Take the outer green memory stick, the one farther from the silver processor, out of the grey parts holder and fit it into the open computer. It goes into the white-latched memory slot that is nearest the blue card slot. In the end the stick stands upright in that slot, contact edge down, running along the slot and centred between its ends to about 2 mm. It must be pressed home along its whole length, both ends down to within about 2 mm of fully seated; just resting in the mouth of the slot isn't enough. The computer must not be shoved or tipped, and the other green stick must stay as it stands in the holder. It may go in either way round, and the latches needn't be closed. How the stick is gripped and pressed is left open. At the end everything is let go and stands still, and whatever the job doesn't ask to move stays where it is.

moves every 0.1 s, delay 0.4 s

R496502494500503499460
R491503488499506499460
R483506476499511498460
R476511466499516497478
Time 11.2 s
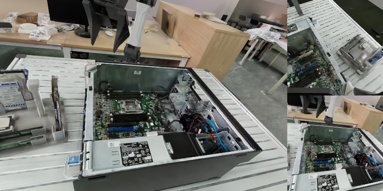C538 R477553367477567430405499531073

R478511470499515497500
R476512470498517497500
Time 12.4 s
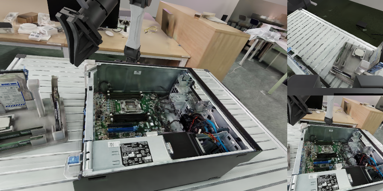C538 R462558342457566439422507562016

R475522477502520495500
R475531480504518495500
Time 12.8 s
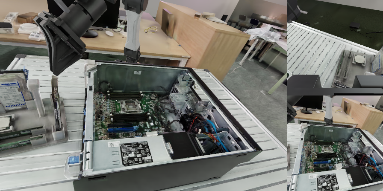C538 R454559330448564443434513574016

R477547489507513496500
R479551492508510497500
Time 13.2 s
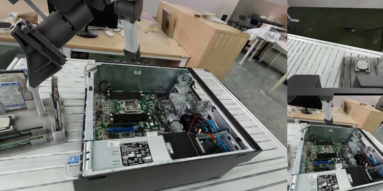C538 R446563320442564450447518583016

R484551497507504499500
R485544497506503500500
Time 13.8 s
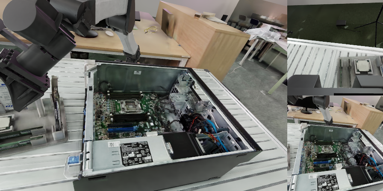C538 R438578315439567459456515589016

R491541499506501500500
R493537501506500500500
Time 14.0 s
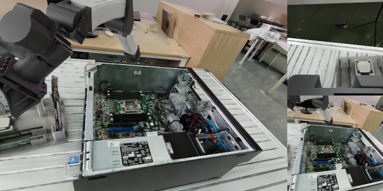C538 R437582314438567459457515589016

R493530501505500500500
R493528501505500501500
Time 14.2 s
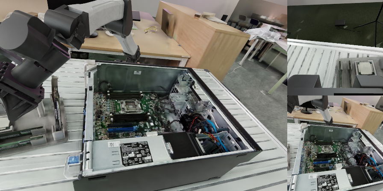C538 R435585313438567459458515589016

R493531502506501500500
R493534503506501500500
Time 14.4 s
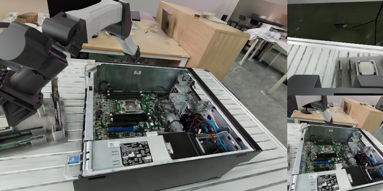C538 R434589312438568460458514590016

R493533503506501500500
R493527503505501500500
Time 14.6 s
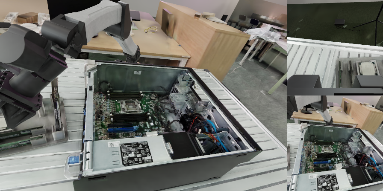C538 R434589311438567460457514589016

R494523504505500500500
R495522504505500500500
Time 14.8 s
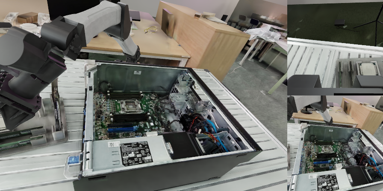C538 R433592311438568461457513590016

R496520504505500500500
R497520504504500500500
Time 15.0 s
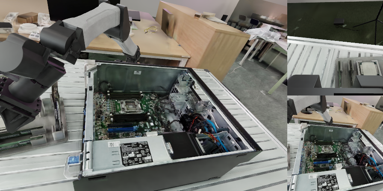C538 R433593311438568461457513590016

R497521504504501500500
R497519504504501499500
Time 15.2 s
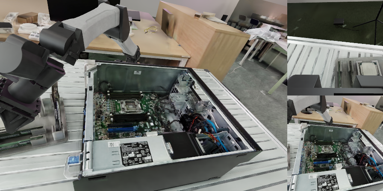C538 R433593311438568461457512590016

R499518505504501499500
R500513505504500499500
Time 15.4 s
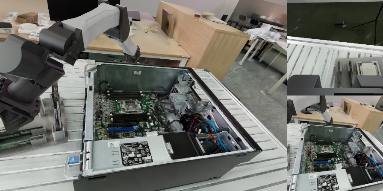C538 R432593311437568461457512590016

R501505504
R501499502
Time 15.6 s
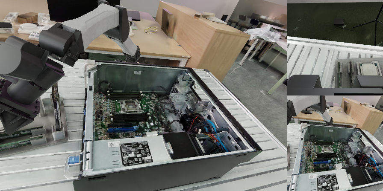C538 R432595310437567461457512590016

R501498502
R501498502
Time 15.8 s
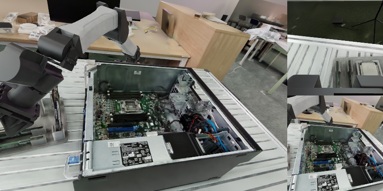C538 R431598311437569463458510590016

R501498502
R501498502
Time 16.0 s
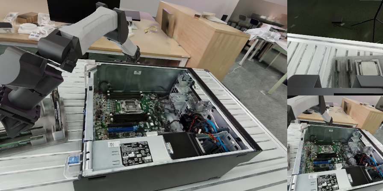C538 R431599311437569464458509590016

R501498501
R501498501
R501497500
R500497499
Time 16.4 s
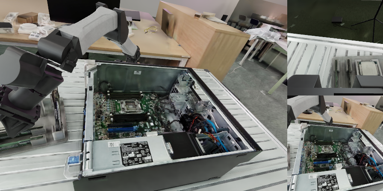C538 R431599312437569464458509590016

R500497499
R501505498500500500500
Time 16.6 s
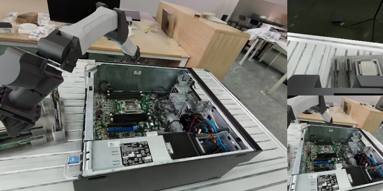C538 R432599312438569464458508590016

R502511498501500500500
R502514497
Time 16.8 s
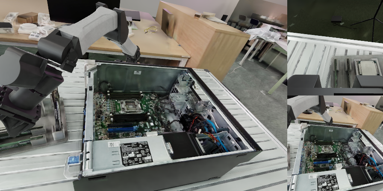C538 R432599312438570464458508590016

R501518497
R500522496
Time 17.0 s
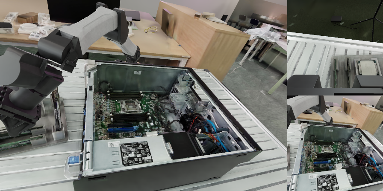C538 R432599312438570465458508590016

R499524496
R499521495
R499519494
R498518493
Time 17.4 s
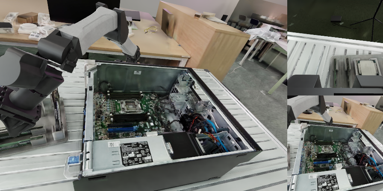C538 R432600312438570465458508590016

R498518492
R498519493
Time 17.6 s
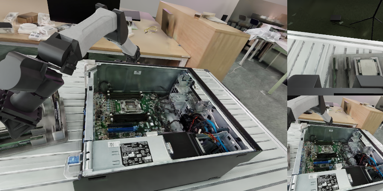C538 R432602313438570466458507590016

R499516493
R499513494
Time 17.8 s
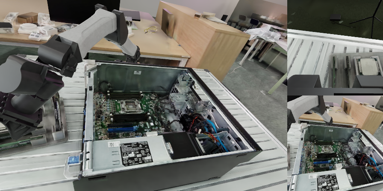C538 R432604313438571466458507590016

R500511494
R500510494
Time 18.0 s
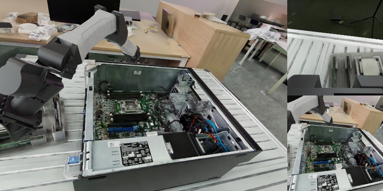C538 R431605312438571466458507590016

R500510494
R499509496
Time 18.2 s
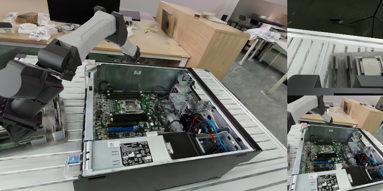C538 R431606312438571466458507590016

R499506498
R500502499
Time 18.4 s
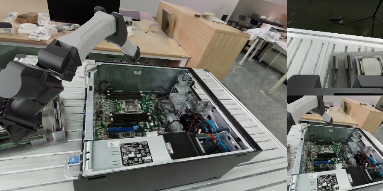C538 R431606312438571466458507590016

hold
hold
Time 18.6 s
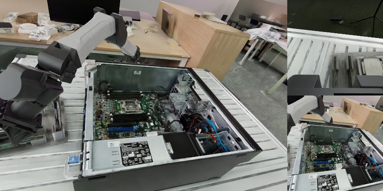C538 R431608311438570466458507590016

hold
hold
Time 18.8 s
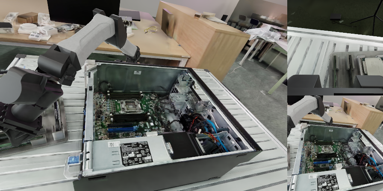C538 R431609311438570466458507590016

hold
R500498501
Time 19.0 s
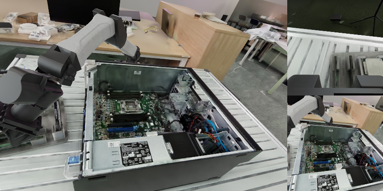C538 R431609311438570465458507590016

R500497500
R500497500
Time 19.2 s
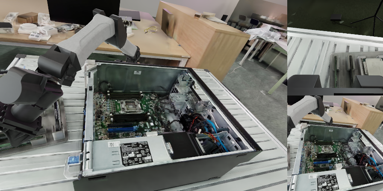C538 R431609311438570465458507590016

R500497500
R500498500500500499484
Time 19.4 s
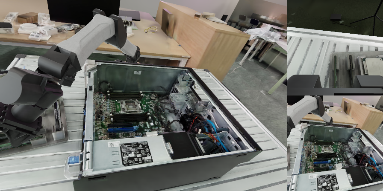C538 R431609311438570465458507590016

R500498500500500499484
R500497500
R501497499
R501497499
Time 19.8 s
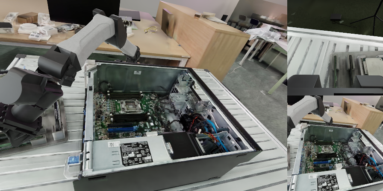C538 R431609311438570465458507590010

R501498499
R500493500
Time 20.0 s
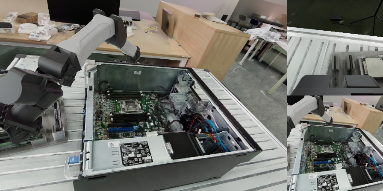C538 R431609311438570465458507590000

R500488501
R500482501
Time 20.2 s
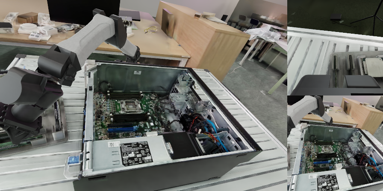C538 R431609311438570466458507590000

R499478501
R500475501
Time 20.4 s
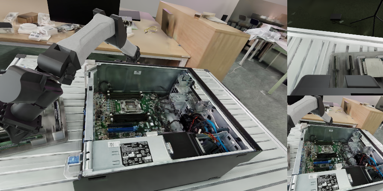C538 R431608311438571466458507590000

R500473502
R502471504497499499500
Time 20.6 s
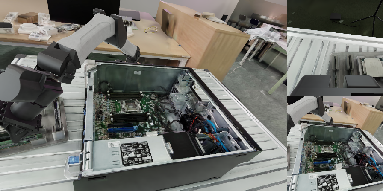C538 R431607311438571466458507590000

R504469506496499498500
R504474506497499498500
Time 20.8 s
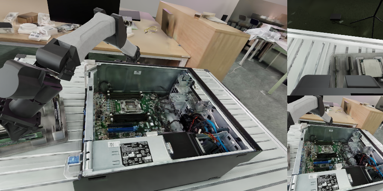C538 R431604311438571466458507590000

R502474505496500499500
R500477502496500500500
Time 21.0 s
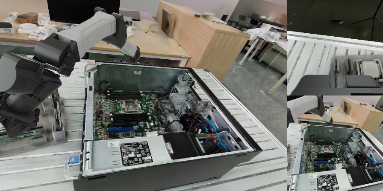C538 R431601311438571466458507590000

R500481502496500500500
R500484502497500500500
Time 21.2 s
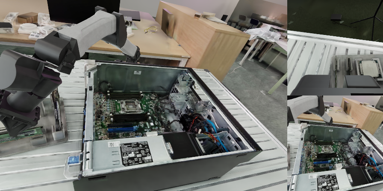C538 R432600312439571466457507590000

R500484502497500500500
R499484500496500500500
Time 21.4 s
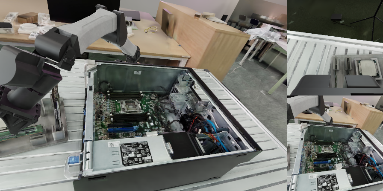C538 R432598312439571465457508590000

R499487500497500500500
R499494499
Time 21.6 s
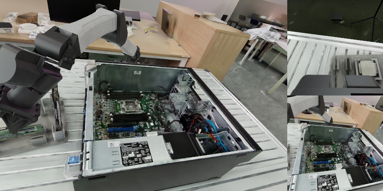C538 R432598312439572465457507590000

hold
R501505499
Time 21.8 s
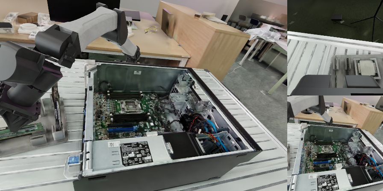C538 R432596312440571465457508590000

R501505499
R500505499
